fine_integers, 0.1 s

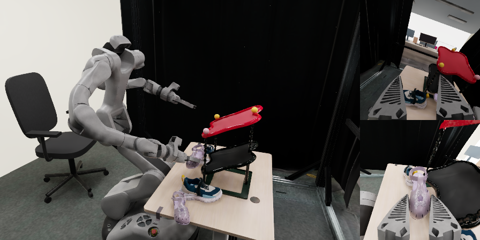R 450 -22 112, 39 75 -53, 92 -30 25, 71. L 359 269 346, 94 2 -35, 14 -94 31, 119. Camera 780 -1136 786, -32 88 -34, 94 34 0
45007,-2180,11191,-18945,-15826,-12573,7138,35928,26928,34596,24031,4416,16724,11852

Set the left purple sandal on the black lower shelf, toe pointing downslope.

45048,-1714,12137,-20223,-14224,-13529,6452,35928,26928,34596,24031,4416,16724,11853
